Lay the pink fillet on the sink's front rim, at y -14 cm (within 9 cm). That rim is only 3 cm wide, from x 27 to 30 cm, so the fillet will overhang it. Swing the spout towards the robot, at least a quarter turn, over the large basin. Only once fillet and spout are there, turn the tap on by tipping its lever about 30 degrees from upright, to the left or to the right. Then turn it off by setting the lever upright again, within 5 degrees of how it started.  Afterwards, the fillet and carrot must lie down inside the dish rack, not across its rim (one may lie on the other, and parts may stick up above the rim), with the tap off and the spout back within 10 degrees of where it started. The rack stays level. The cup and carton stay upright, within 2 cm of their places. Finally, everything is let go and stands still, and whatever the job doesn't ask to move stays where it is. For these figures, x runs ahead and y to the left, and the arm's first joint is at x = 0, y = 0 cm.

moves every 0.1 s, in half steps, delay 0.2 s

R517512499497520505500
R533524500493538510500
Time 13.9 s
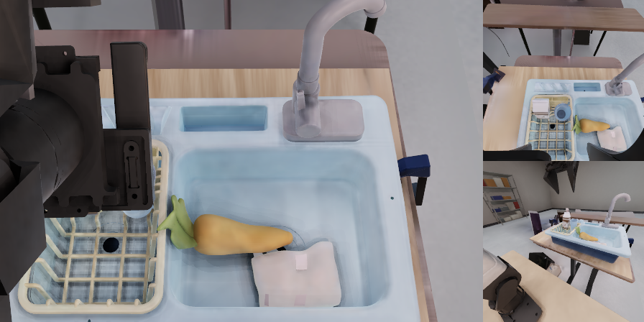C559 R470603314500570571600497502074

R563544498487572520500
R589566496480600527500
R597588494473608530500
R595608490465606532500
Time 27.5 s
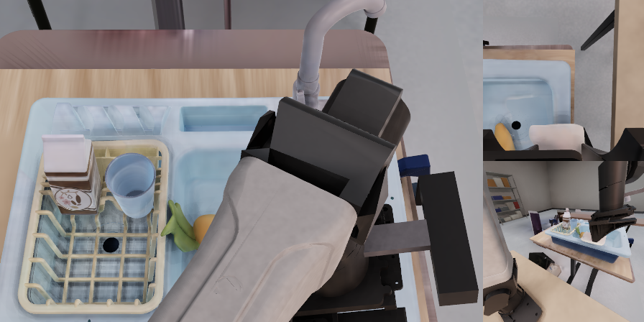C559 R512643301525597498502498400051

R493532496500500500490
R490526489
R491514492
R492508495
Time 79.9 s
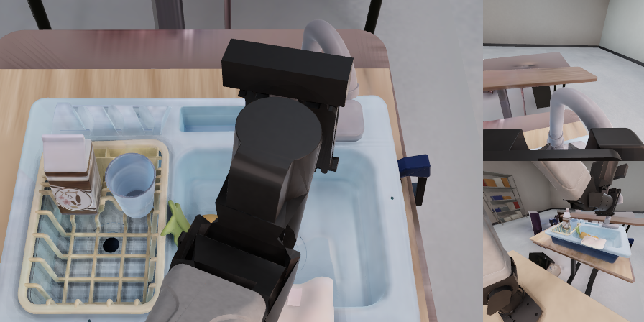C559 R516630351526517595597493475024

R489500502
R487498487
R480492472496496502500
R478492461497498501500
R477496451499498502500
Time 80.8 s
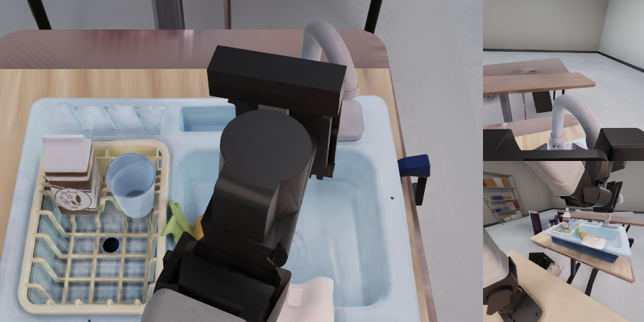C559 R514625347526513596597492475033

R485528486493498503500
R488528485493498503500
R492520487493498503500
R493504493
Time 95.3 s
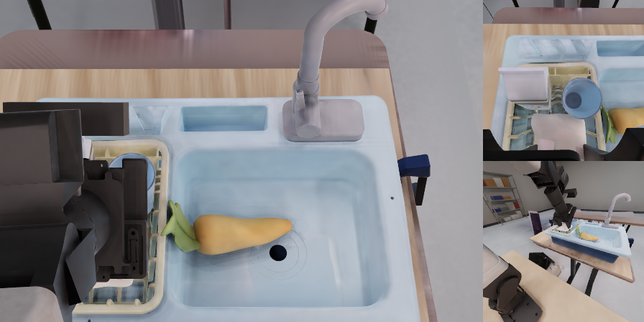C559 R466649317500581559600500501052

R496530499
R494516501
R494502506503502499514
R495500504503502499513
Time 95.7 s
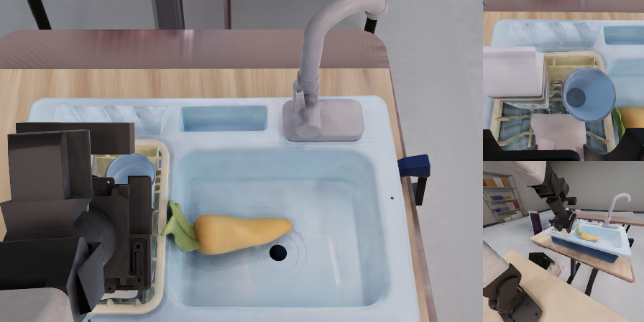C559 R466656317500582557600499501052

R496502502502502501510
hold
hold
hold
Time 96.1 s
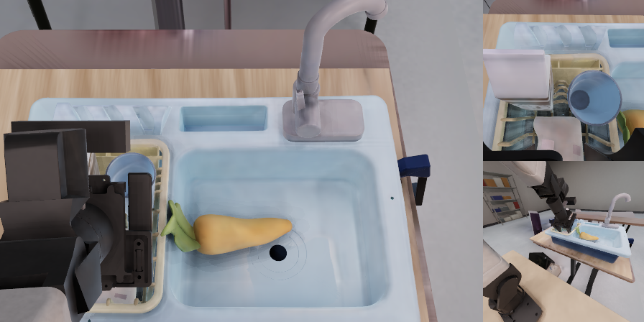C559 R465655317499581558600500502065

hold
hold
hold
R502502497
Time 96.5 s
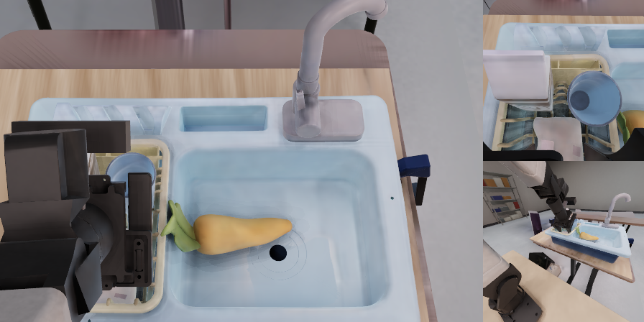C559 R465655318499581559600500502065

hold
R499502497
R499502497
R499502497
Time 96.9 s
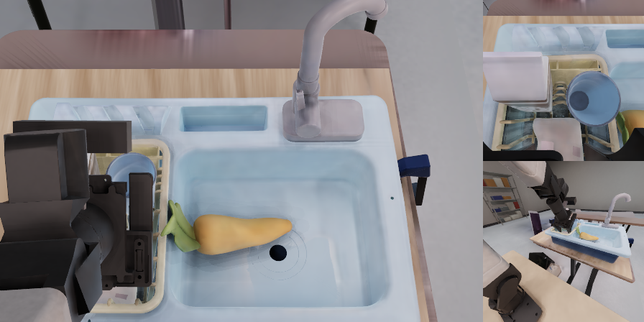C559 R465655318499581559600500500065

R501502496
R501502496
R501502496
R499502497
R499502497
R502472487
R501440477
R504410454491502499500
R507380442488506500500
R520380470494534501500
R533402490498560503500
R550434504500590507500
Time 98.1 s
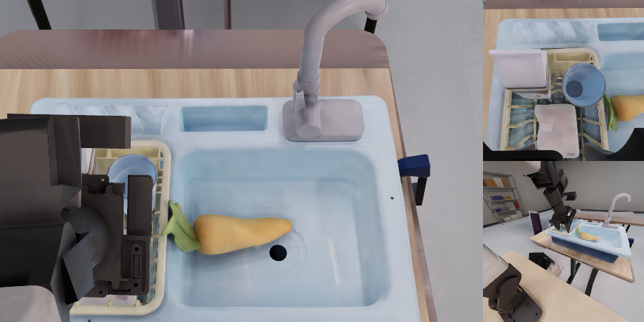C559 R466644312503585553600500495065

R560454511502610508500
R564470508497612508494
R564474501495610508494
R563474496495606508500
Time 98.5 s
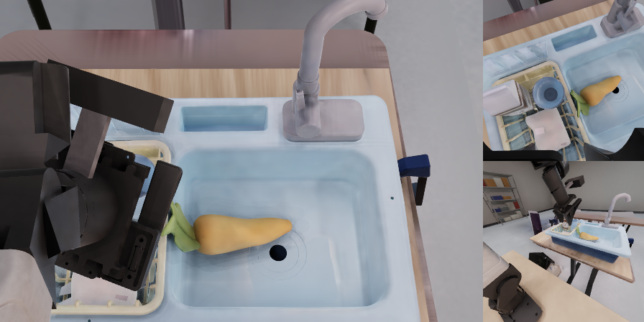C559 R472637313521585547591501458063

R559474493495606508500
R556478491492606509500
R554480487490606508500
R551496510497590508500
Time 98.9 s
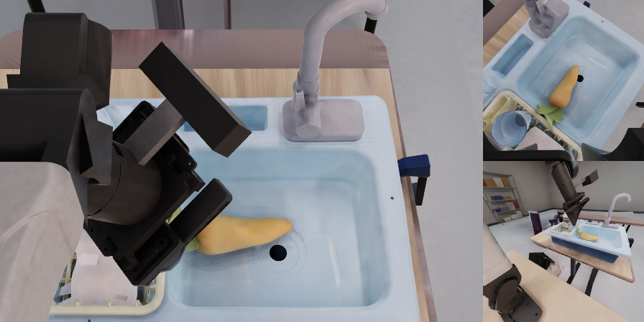C559 R481636314539588526557499418059

R547508533506572509500
R535518537508538505500
R525520538508512503500
R512506529509498501500
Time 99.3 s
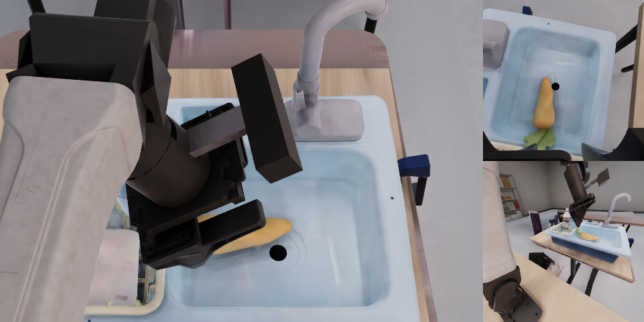C559 R489638316543590504517496402059

R506496530509496501500
R504494527509496501500
R505494525509496501500
R505490525511496502500
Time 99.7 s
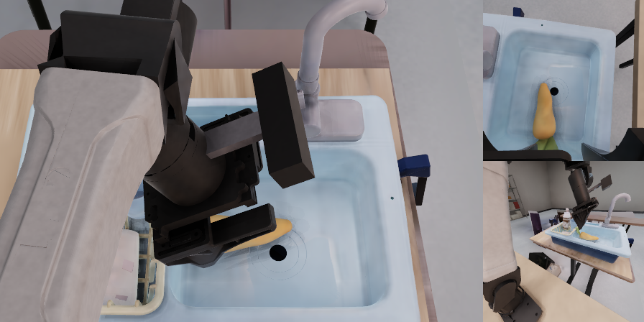C559 R491641317543590501513495401059

R505488525512496500500
R503490524509496501500
R501490520509496501500
R497490515506496502500
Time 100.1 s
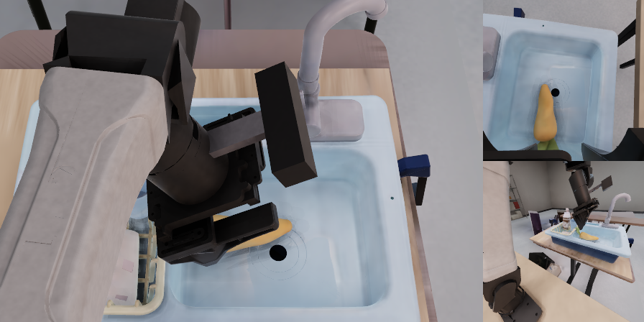C559 R492641319544590503514496401059

R497496508
R496498502
hold
hold
